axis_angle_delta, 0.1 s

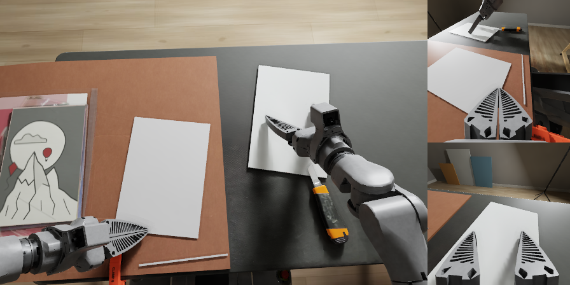R 570 -196 14, 72 21 -66, 28 -96 0, 119. L 259 168 18, 20 -62 -76, -95 -31 0, 0. Base. Camera 230 13 785, 31 -1 -95, 2 -100 2

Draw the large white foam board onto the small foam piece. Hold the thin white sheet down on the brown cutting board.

right position: 0.2 -0.3 0.1; rotation: -0.87 -0.13 -0.47 0.5; gripper: 12.0
left position: 0.0 0.0 0.0; rotation: -0.86 -0.32 -0.41 0.1
